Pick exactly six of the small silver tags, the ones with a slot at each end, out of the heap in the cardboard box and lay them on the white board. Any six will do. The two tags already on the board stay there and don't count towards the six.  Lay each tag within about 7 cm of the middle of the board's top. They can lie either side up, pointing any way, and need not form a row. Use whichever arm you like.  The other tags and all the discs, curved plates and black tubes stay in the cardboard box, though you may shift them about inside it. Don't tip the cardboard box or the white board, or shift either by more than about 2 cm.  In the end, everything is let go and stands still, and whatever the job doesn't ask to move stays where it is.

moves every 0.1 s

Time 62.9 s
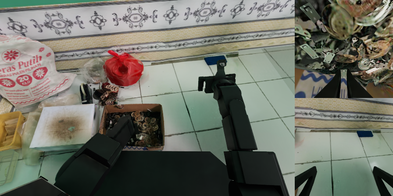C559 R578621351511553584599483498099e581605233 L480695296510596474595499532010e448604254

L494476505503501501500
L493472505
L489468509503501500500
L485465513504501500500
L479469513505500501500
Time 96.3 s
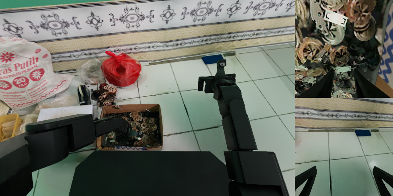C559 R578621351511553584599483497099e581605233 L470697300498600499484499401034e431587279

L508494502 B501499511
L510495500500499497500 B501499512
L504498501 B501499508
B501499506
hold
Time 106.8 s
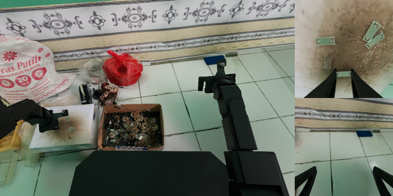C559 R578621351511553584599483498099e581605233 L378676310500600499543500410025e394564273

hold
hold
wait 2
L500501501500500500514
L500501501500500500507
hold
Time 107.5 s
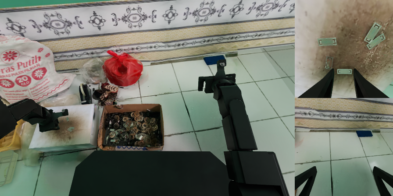C559 R578621351511553584599483498099e581605233 L378676310500600500543500410033e394564273

hold
hold
hold
hold
L504493498
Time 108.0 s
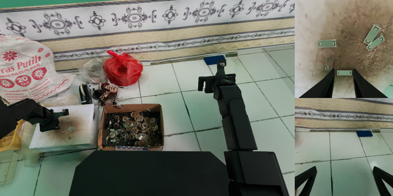C559 R578621351511553584599483498099e581605233 L378676310499600499544500410032e393564273

L508485498500498501500
L525484500502498498500
L535492493500499498500
L545498492499500497500
L547498496500499498500
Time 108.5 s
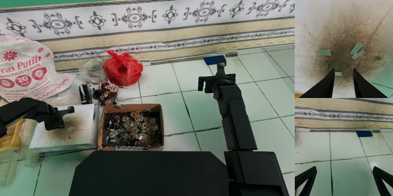C559 R578621351511553584599483498099e581605233 L390670310497600499550501413032e387562264

L544498496500498499500
L542499493499498498500
L541500493499498498500
L542500494500497499500
L547502494500497498500
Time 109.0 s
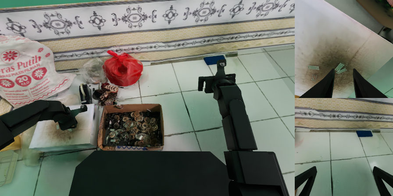C559 R578621351511553584599483498099e581605233 L406669309494600498557502418032e387566260

L549502493499498498500
L546502493499497498500
L545501494499497498500
L544501492498497498500e513521492
L545501493499496498500e514522492
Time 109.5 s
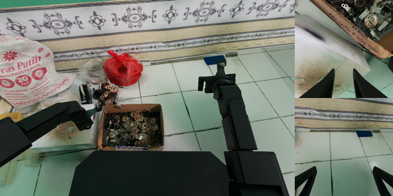C559 R578621351511553584599483498099e581605233 L425669308493600496563501423032e392574259

L545502494499495498500
L543501493499496499500
L542501494499496499500
L543501491498497498500
L542501492499496499500
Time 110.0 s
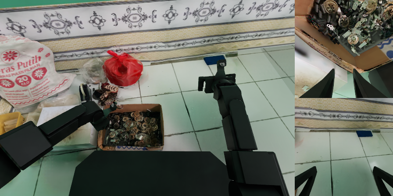C559 R578621351511553584599483498099e581605233 L443669307492599494571501430032e401582259

L541501492499495499500
L541501492499496499500
L540501493499497500500
L540501493498496500500
L541502492498496499500
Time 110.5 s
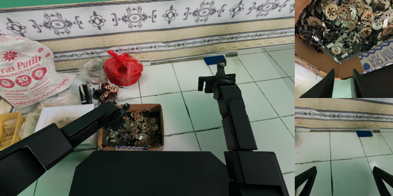C559 R578621351511553584599483498099e581605233 L462668306492599491578500437032e413590260

L539504492499497499500
L536507490498497500500
L535511488497496501500
L534515487497496502500e527510507
L531519486497497502500e527508508
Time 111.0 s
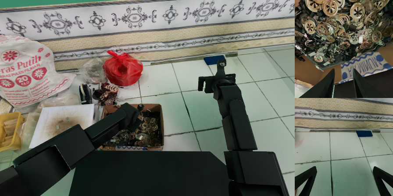C559 R578621351511553584599483498099e581605233 L479670304493599490583500444032e425595262

L528521489497498502500
L524523494498496501500
L521527494498496501500
L510531491497497503500
L502530490497497503500
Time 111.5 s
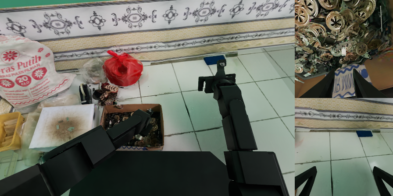C559 R578621351511553584599483498099e581605233 L493682300494599487586498449032e440599264

L498525492498498503500
L496515495499499502500
L497513496
L497513497
L496514495
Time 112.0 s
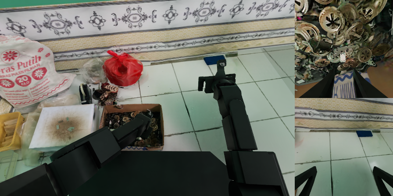C559 R578621351511553584599483498099e581605233 L493689299493599486586499450032e445600264

L497511496499499501500
L497510497
L498509498
L498509498
L498509497
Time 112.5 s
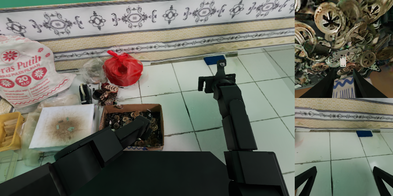C559 R578621351511553584599483498099e581605233 L492693298492599487587500450032e447600265

L498506497
L498503498
L499502498
L499502499
L499502499
L499501499
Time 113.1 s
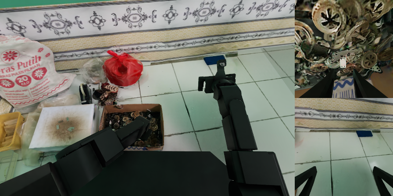C559 R578621351511553584599483498099e581605233 L492694298492599486587500450032e448600265

hold
hold
L499504499499499500490
L499507499499500500490
L498509499500500501495
L498506499
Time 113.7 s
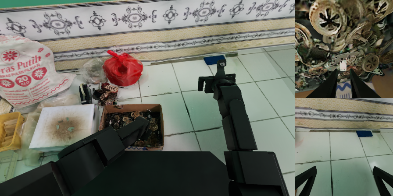C559 R578621351511553584599483498099e581605233 L492696298492599486587499451022e449599265

L498504498
L499502499
hold
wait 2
L500504499
L500507499
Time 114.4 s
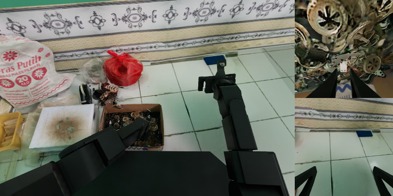C559 R578621351511553584599483498099e581605233 L492697297492599486587500451022e450599266

L499507498
L498504499
L498502500
L498502500
L498502500
L498502500
L498502500
L498502500
L498502500
L498502500
L498502499
L498502499
L498502500
L499502499
L498502500
L499502500500500500495
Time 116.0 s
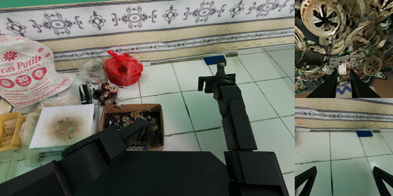C559 R578621351511553584599483498099e581605233 L492698297492599485587499450021e451599266

L498502499500500500495
L498502500500499501495
L497502500500499501495
L496502500500500501495
L497502500500500500495
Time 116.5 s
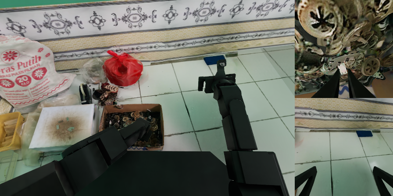C559 R578621351511553584599483498099e581605233 L493698297492599485587499450014e452599266

L497502500500500500495
L497502500500500500495
L498501499500500500495
L498501499500500500495
L498501499500500500495
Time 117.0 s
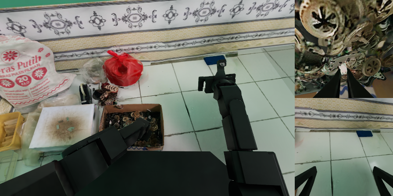C559 R578621351511553584599483498099e581605233 L492698297492599485587499450011e452599266

L498501499500500500509
L498501499
L498501499
L498501499
L498501499
L498501499
